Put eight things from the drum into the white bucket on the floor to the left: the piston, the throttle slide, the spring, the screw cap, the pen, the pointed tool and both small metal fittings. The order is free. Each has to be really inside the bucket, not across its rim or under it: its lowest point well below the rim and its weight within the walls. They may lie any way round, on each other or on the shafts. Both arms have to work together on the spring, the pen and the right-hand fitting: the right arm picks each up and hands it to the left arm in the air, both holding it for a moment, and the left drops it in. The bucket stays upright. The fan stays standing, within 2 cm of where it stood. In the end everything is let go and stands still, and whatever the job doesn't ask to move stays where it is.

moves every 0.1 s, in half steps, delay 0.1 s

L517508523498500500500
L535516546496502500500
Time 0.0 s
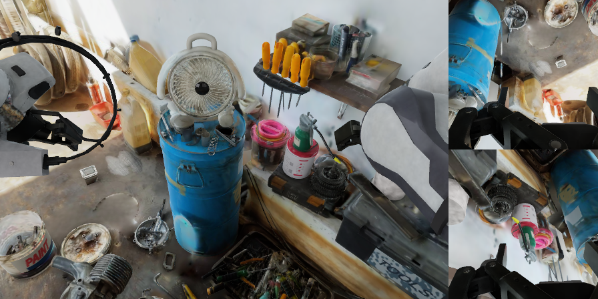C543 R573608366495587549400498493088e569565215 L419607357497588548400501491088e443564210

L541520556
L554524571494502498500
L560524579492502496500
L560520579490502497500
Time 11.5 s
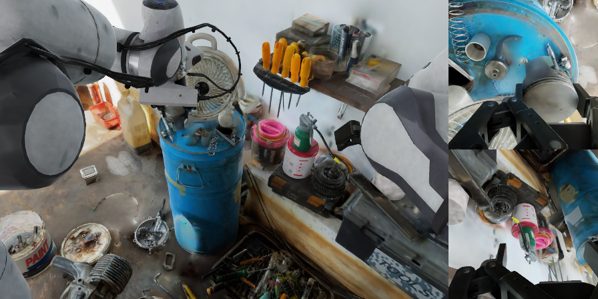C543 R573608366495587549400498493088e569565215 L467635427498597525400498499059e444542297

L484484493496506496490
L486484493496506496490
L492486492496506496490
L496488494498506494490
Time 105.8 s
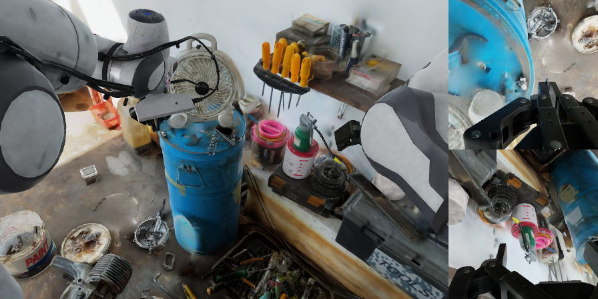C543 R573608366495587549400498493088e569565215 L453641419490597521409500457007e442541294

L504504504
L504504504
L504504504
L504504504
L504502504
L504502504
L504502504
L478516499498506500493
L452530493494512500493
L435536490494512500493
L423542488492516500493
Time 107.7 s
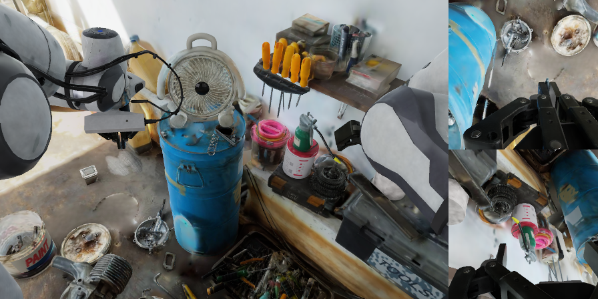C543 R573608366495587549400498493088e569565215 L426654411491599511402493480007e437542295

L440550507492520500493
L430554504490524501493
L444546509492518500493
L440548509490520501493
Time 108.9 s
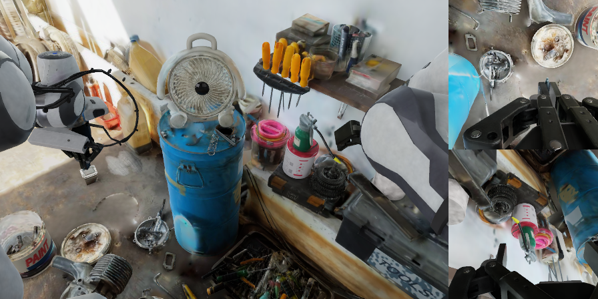C543 R573608366495587549400498493088e569565215 L398669404493600498401493514007e427546304

L420550508484526507493
L410556505482530509493
L426546510486524509493
L422550508486524507493
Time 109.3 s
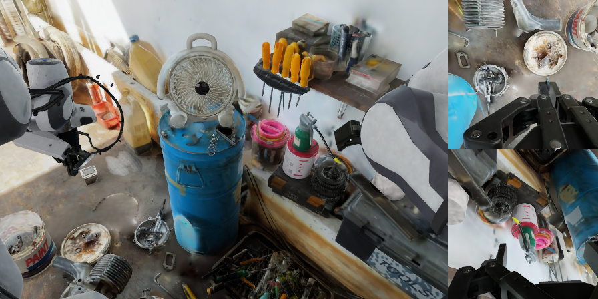C543 R573608366495587549400498493088e569565215 L388674402491599493404493527007e423549307

L418552507486526507493
L408558503484530509493
L424550508486524509493
L422552506486524507493
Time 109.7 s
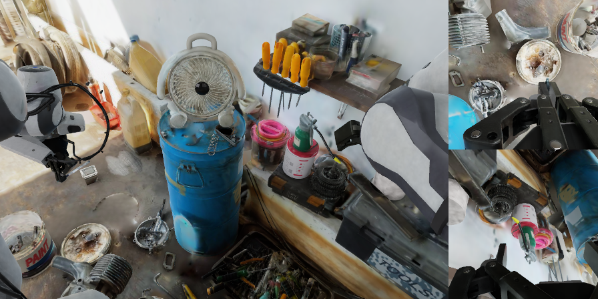C543 R573608366495587549400498493088e569565215 L378679400489599489408494538007e418552311

L418554507484526507493
L406558503484530509493
L422550506486522509493
L420554506486522509493
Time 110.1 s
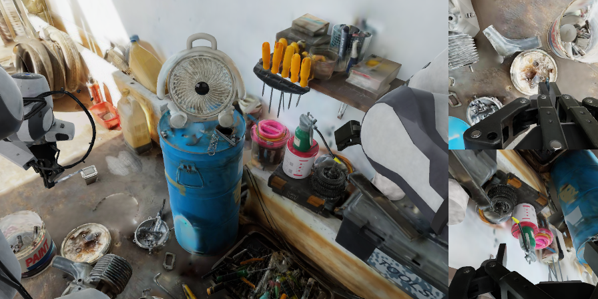C543 R573608366495587549400498493088e569565215 L368684398486598485413496549007e414556314

L418556505486524509493
L408560503484528509493
L424552506488522507493
L420556504488520507493
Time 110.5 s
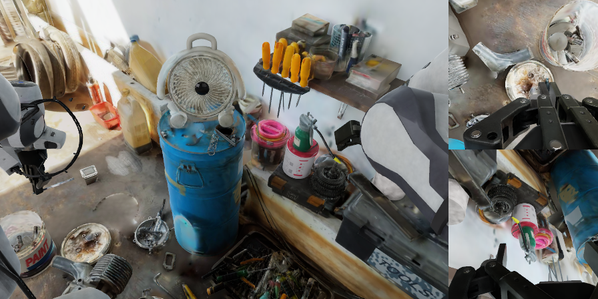C543 R573608366495587549400498493088e569565215 L359689396483597481419497558007e410560317

L414558505486522507493
L404564501486524509493
L422554504488520509493
L422560504488518509493
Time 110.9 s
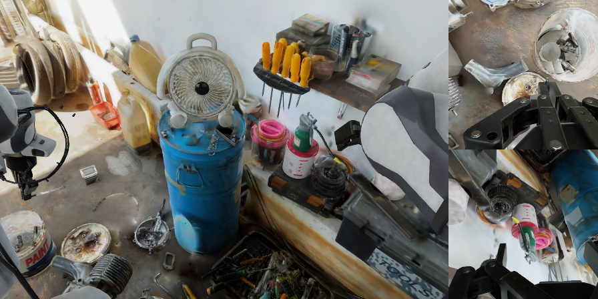C543 R573608366495587549400498493088e569565215 L349695394481596478424500565007e406564320

L418562505488520509493
L408568505488522509493
L424558506490518507493
L420564506494512506493
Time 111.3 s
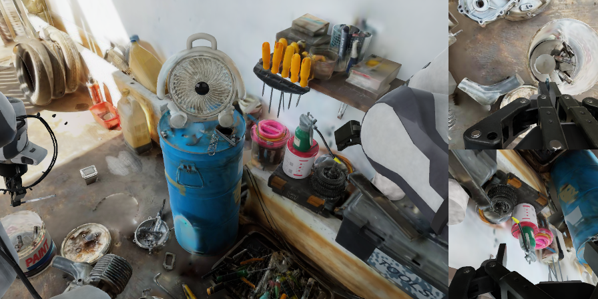C543 R573608366495587549400498493088e569565215 L338701392479595476430503571007e401571322

L418570507496508506493
L408576505496508508493
L424566508498508508493
L426574508498508508493
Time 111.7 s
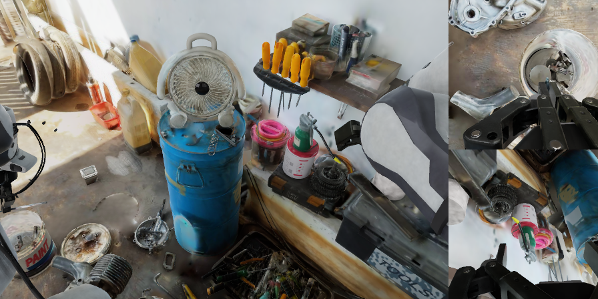C543 R573608366495587549400498493088e569565215 L330707390479594475430503572007e397576324

L426580508498506508493
L420588506498506508493
L432576508498506508493
L438586509498506506493
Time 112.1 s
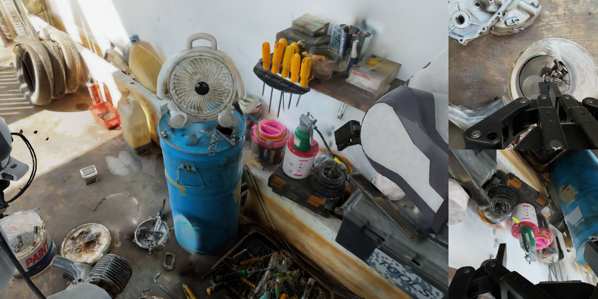C543 R573608366495587549400498493088e569565215 L322714389478594475430503572007e393583326

L442596509498506506493
L440606509498506508493
L451590511498506508493
L463598512498506508493
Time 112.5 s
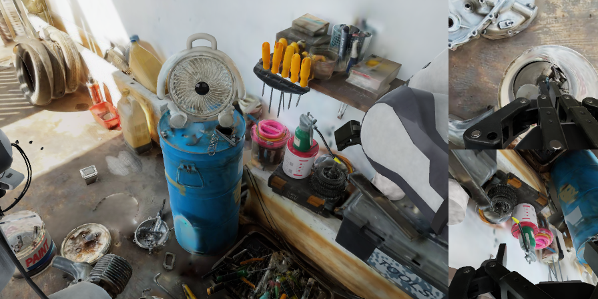C543 R573608366495587549400498493088e569565215 L316724388479594475430503572007e389592327

L473604516498506508493
L479614515498508508493
L481596513498506508493
L483602513498506508493
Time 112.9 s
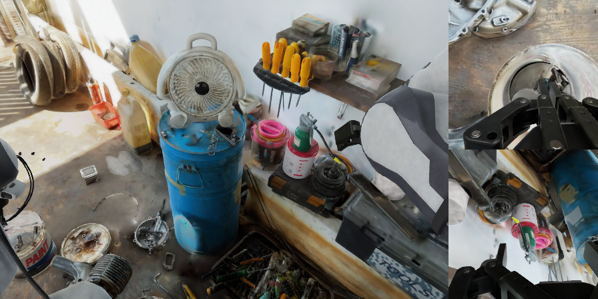C543 R573608366495587549400498493088e569565215 L315736388479595475431503572007e387601329

L483600513498506508493
L483600513498506508493
L485584513498506508493
L485580511499506510493
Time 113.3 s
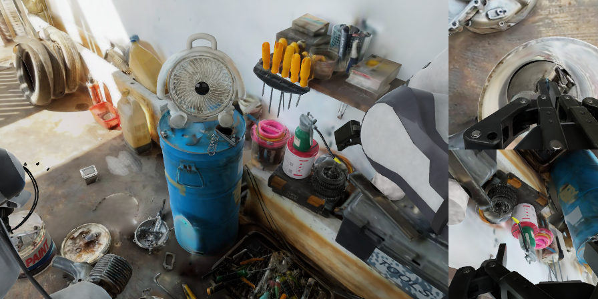C543 R573608366495587549400498493088e569565215 L315747388479595475431504572007e386611330

L485572511499506510493
L487566511499506510493
L489562511498506508493
L491554511498506508493
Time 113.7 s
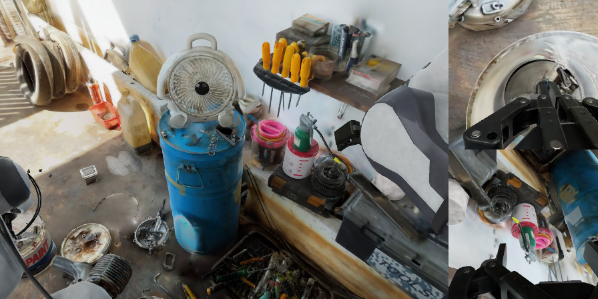C543 R573608366495587549400498493088e569565215 L314752388479595475431503572007e385616330

L491550511496506508493
L492546508496506508493
L492546506496506508493
L494548504496506508493
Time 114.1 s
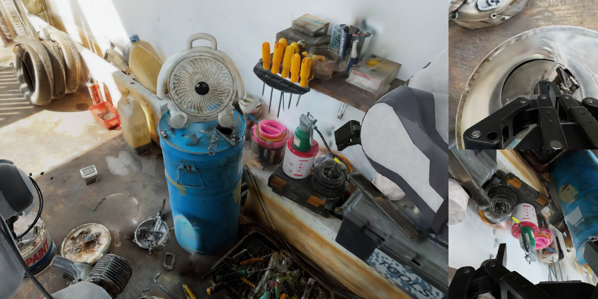C543 R573608366495587549400498493088e569565215 L313755389479595476431503572007e385621330

L494548504496506508493
L494542504496506508493
L496538502496506508493
L496532502496506508493
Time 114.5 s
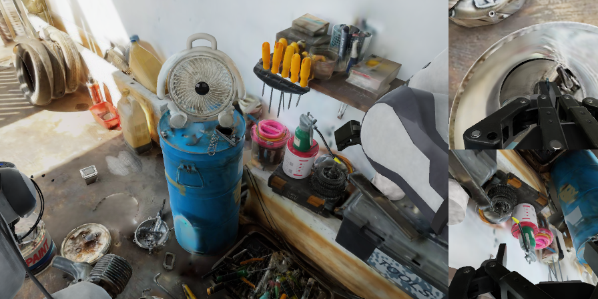C543 R573608366495587549400498493088e569565215 L313757389478595476431503572007e385623330

L496530504496506506493
L496528504496506506493
L496528504496506506493
L498528502496506506493
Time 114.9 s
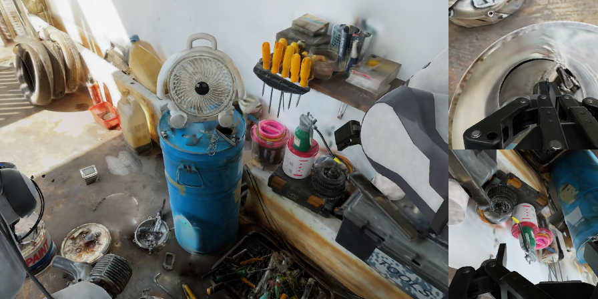C543 R573608366495587549400498493088e569565215 L313757389478595476431502572007e385624330

L498528502496504506493
L498528500496504506493
L498528500496504506493
L498530500496504506493
L498530500496504506493
L498530500496504506493
L494538496496504506493
L488548493496504506493
L488544493496504506493
L490536497496504506493
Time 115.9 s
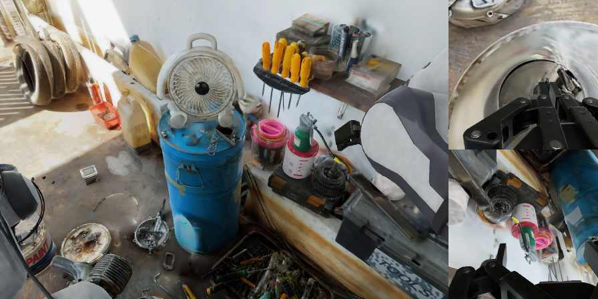C543 R573608366495587549400498493088e569565215 L312760388478594476431502572007e385626330

L492526500498506506516
L494518502498506504516
L494514502498506504516
L494514502498504504507
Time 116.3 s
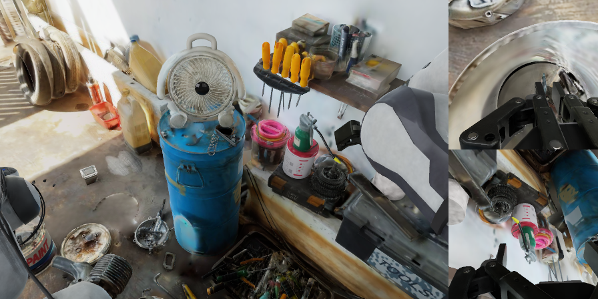C543 R573608366495587549400498493088e569565215 L312762388477594476431502573023e385628330

L496514502498504504500
L498516500496504504500
L498518498496504504500
L498518498496504504500
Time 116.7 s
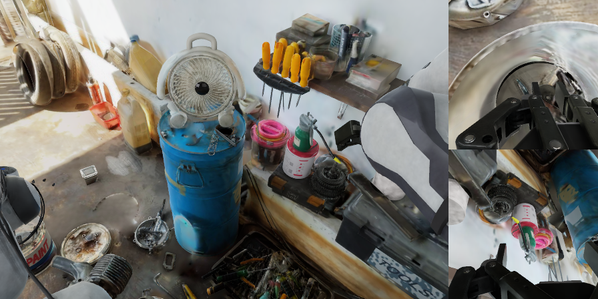C543 R573608366495587549400498493088e569565215 L311761389477594476431502573023e386628330

L498518498496504504500
L498516498496504504500
L498516498496504504500
L498474498496504504500
L498432498496504504500
L500386498496504504500
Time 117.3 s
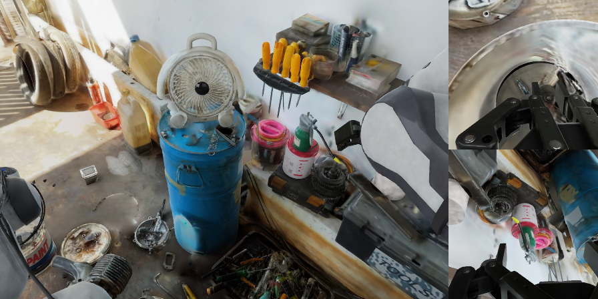C543 R573608366495587549400498493088e569565215 L311761389476594476431501573023e386625330

L504352492
L517334485494502502500
L531330478494502500500
L565344480494502498500
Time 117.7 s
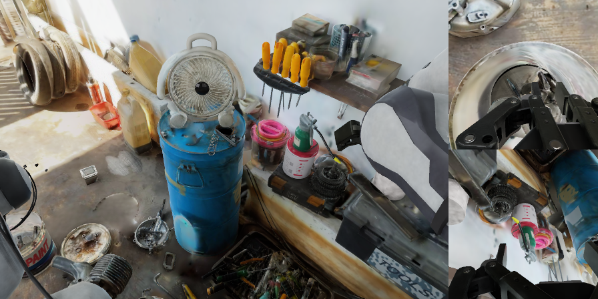C543 R573608366495587549400498493088e569565215 L308736393474594477432499573023e387608330

L593360485494502498500
L620378493494502498500
L636390498
L644398500496498498500
